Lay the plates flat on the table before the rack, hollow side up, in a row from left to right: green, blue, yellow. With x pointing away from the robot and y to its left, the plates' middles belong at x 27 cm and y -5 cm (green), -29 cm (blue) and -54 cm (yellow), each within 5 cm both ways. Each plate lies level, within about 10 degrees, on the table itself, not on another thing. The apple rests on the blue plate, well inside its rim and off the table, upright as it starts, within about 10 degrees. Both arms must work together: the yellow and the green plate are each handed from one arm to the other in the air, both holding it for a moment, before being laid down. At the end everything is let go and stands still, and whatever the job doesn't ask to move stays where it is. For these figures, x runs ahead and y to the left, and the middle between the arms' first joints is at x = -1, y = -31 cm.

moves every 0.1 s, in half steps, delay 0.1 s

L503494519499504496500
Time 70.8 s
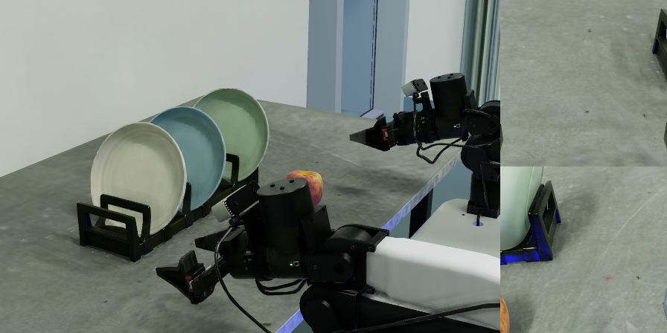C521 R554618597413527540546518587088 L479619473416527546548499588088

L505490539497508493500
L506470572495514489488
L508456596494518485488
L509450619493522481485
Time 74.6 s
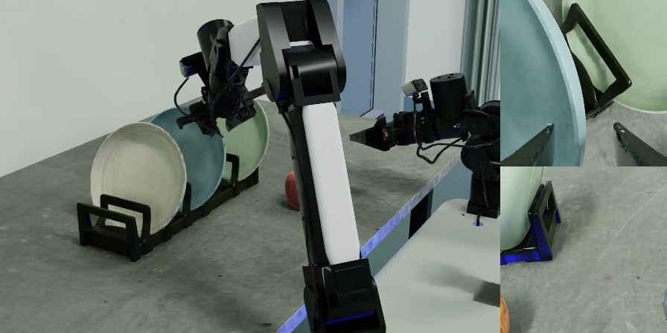C521 R554618597413527540546518587088 L488609572486575565587478544031

L495500505
L497500504500498502468
L497500504500498502468
L498502502500498500482
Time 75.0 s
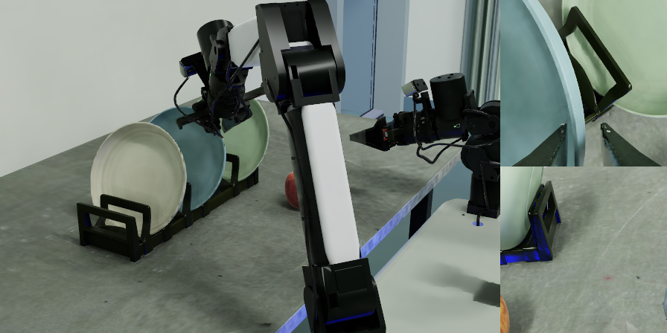C521 R554618597413527540546518587088 L488609573485574565587478544012

L498502500500498500494
L498500500500498500494
L498500500500498500494
hold
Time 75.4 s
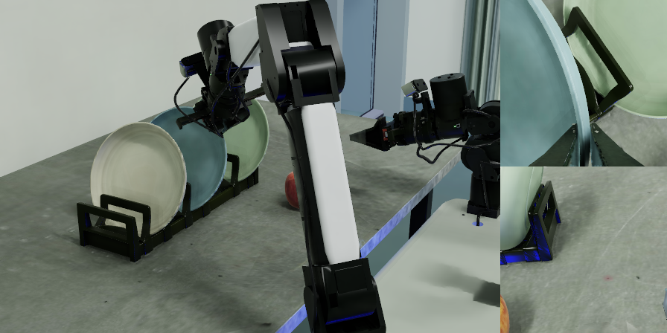C521 R554618597413527540546518587088 L487609573485574565587478545006

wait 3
L506484503
L509466505
L517440510
L518424513
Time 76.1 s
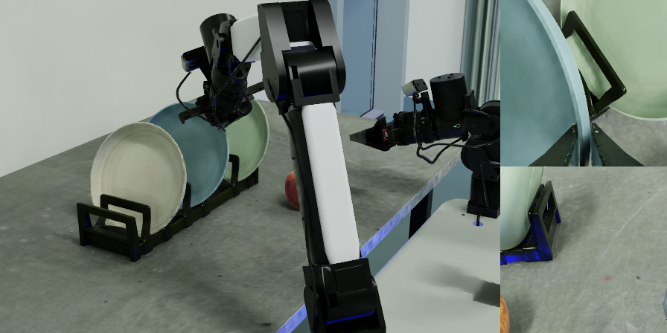C521 R554618597413527540546518587088 L489605574485575565586478546006

L526432504497506506494
L531448492495510509494
L540478473491522521494
L548496460490530531494
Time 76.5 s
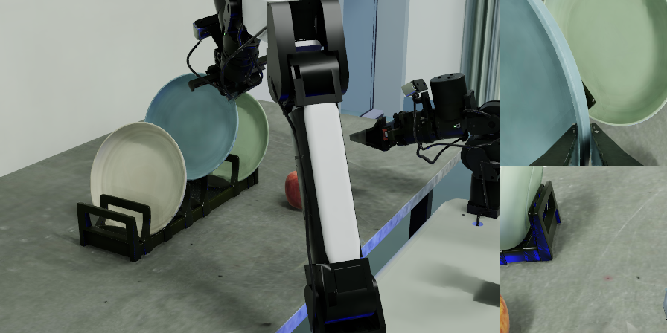C521 R554618597413527540546518587088 L494594574485575565589482542006

L556502449488538539494
L558504448488544545494
L559512442487546547494
L555520437489546547494
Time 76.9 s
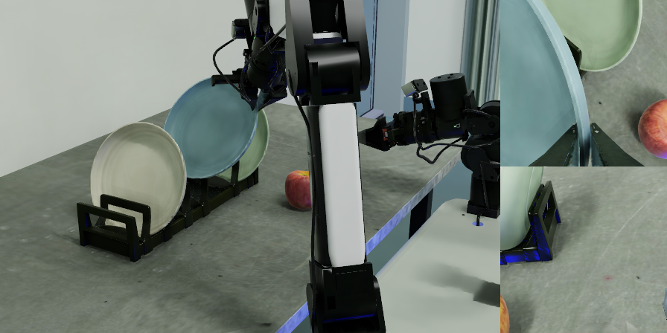C521 R554618597413527540546518587088 L505596564483577561598506520006

R486492498499506494495 L552532435487546547494
R473486494497512490495 L550538432487546547494
R446460494498526484486 L547548428485546546494
R428444498497538479489 L541552427486546544494
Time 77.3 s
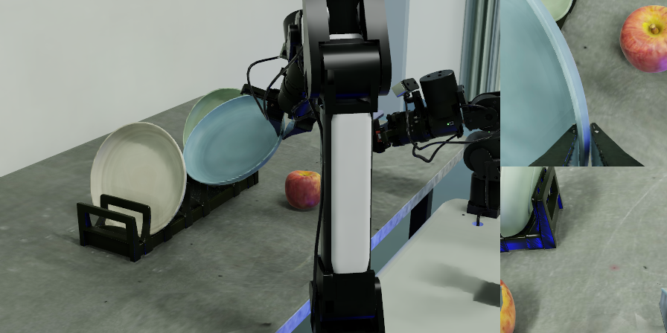C521 R548618594418539543551514585079 L517606548478579558592536485006

R412436495496548473481 L529558427486546544494
R406438493494552469486 L523564426483544546494
R411450489493550463480 L512570427483544546494
R421458491494550461486 L504574428482542544494
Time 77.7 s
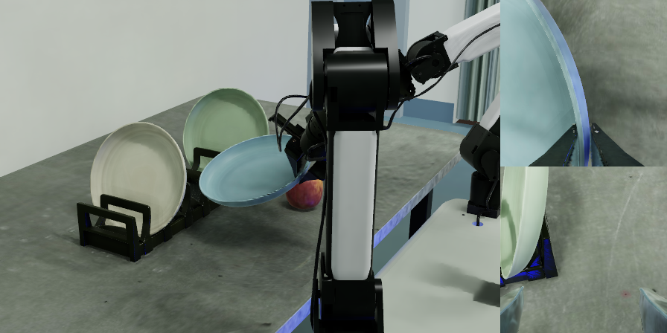C521 R530607592439553559571504570058 L522619534474580555574553459006

R435466491493544463483 L499570437484538540494
R449472491495538465489 L496564445487534536494
R463478493498530469489 L499558467492524525494
R473482494500526474494 L498554484498516516494
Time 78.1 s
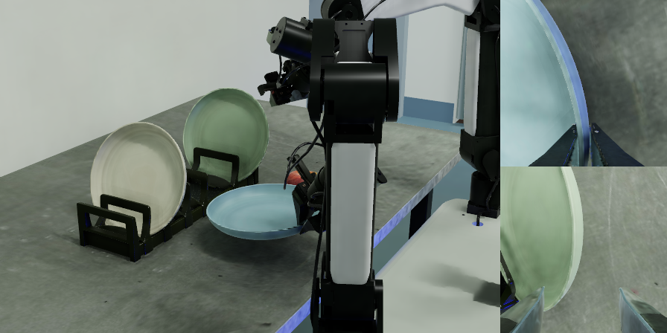C521 R513599589470568567587490549036 L522636520467580551547561436006

R484488498501518480494 L500542498503508508494
R494494499502512486500 L501530504504504503494
R502498500501508490500 L501518508
R506502501503504492500 L501512506
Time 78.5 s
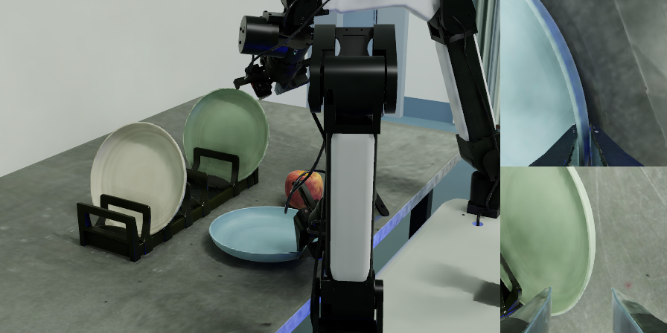C521 R509597588481570569590484541031 L522643519466578552543562434006

R506504501 L502506502
R504504501 L502504498
R504504501 L503504496
R504502503 L503502496
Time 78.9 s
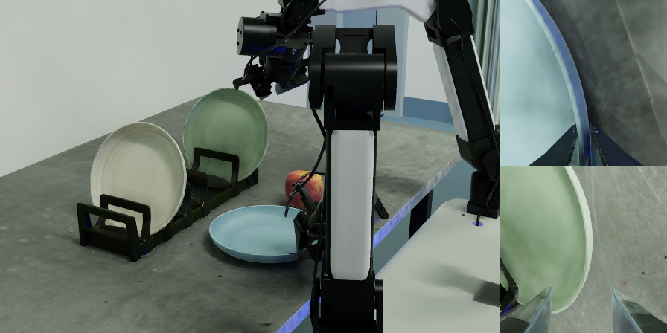C521 R510597589482570569590483541031 L522643520465578553543563435006

L503502496
L503502496
L503502496
L503502496
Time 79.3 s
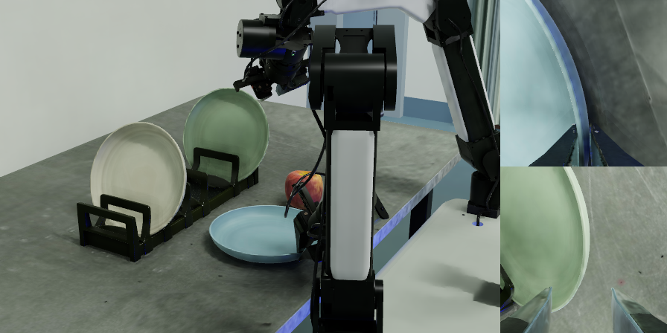C521 R510597589483570570589481540031 L522643520465577553542563435006

hold
hold
hold
R498510512 L500500500500500500514
R497522524 L500500500500500500512
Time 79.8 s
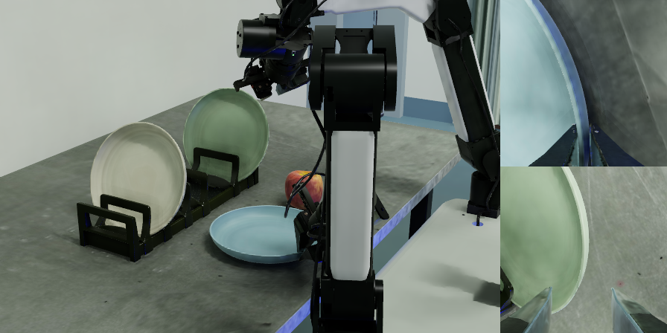C521 R510597589483569570589480540031 L522643519466578553542563435007

R493538546498498502500 L505486491500500500515
R491542559 L512470484502498500507
R486542555 L512446471503490494510
R482540544 L509430467502480488507
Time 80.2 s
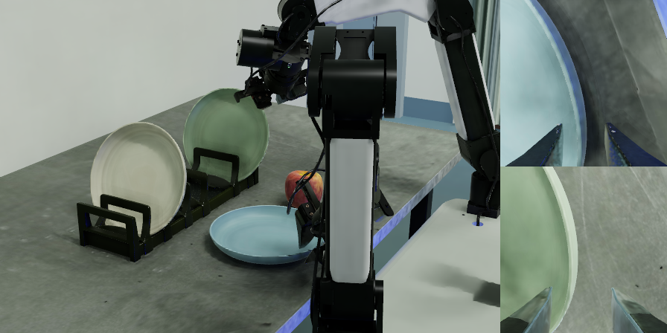C521 R510605598485569571589479540031 L524640517467578553543562434024

R484532530 L500422470503470480500
R487526522 L492426471502464474500
R490520513 L491438477504468474500
R493516509 L495450481503472478500
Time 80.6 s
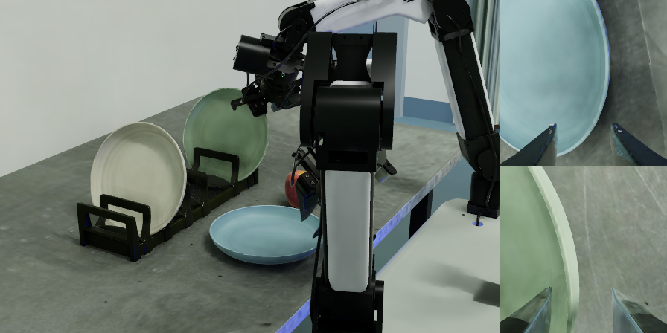C521 R508610604483569571589480540031 L525626512469581550560558444029

R495510505 L496466487502480484500
R498508502 L497472493502484488500
R498506500498498500470 L498484498503490494500
R498506500498498500470 L498490502503494496500
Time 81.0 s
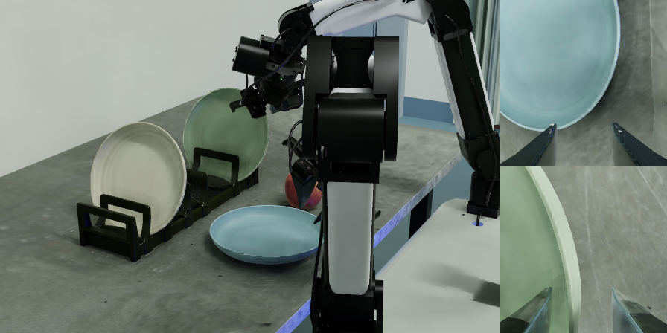C521 R508611605483569570589481541024 L524620510471584547571552451029

R498504500498498500484 L497492504
R498504500498498500495 L497492504
R498504498498500500495 L497492506
R500504498498500500495 L497492506
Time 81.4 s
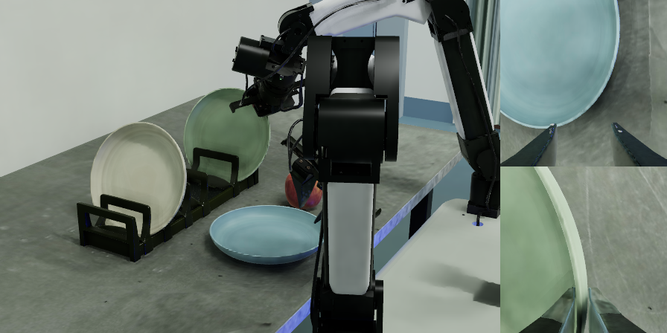C521 R508611605483569570589481541006 L524620509471584546572551452029

L499494504
L499496504
hold
hold
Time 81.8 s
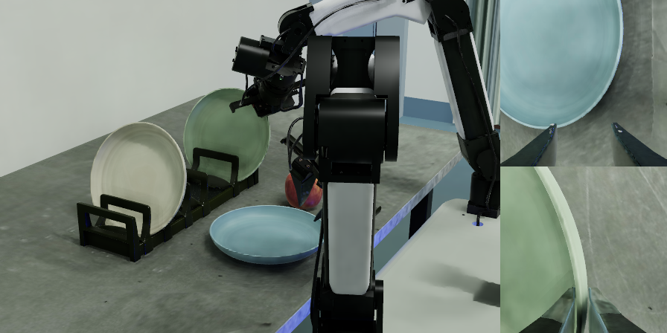C521 R508611605483569570589481541006 L524619510471584547572551453029

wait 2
R504484503 L496498497501494494500
R509466505 L493496495502486488500
R515438510 L489490492503472476500
R520416515 L488488488503464466500
R521410509501500508495 L484486486504456458500
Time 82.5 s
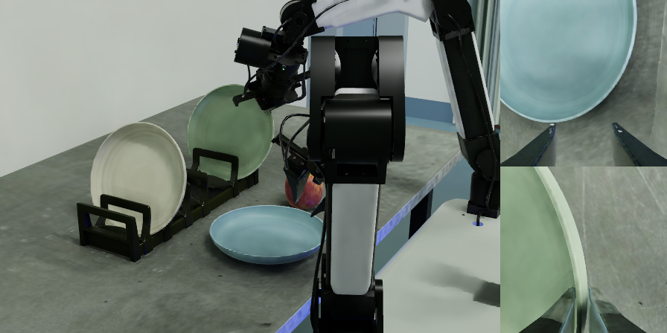C521 R510607606484572568588480543006 L522617510473585545582545464029

R524418499497500510495 L484488484504452456500
R524446473482494514495 L484486486505450454500
R521468451469492520495 L484484486505450454500
R519486424456486524495 L486484486505452454500
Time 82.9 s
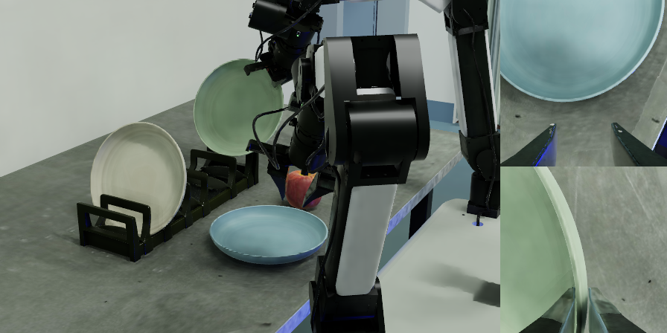C521 R514596603479576561588488546006 L518614508483589542598521495029

R522492414452486525495 L486486484505452454500
R523506408450486525495 L486486486505452452500
R522516406448486527495 L486484486507450452500
R522534400446484525495 L488482486507452452500
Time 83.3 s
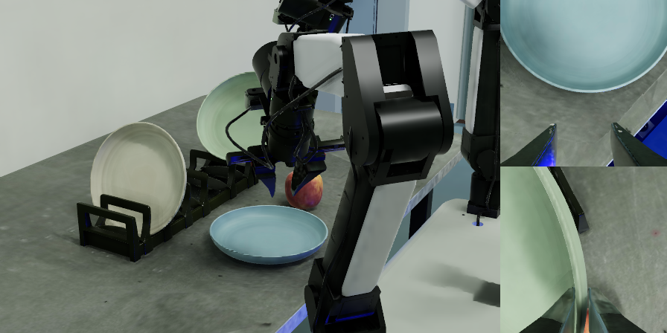C521 R520598586464588530583515554006 L513610506495590543596492527029

R521542398446484525495 L488482486507452454500
R517544397448484523495 L486482488505452454500
R514542399450486523495 L486482488505452452500
R511532411456488522495 L487482490507452454500
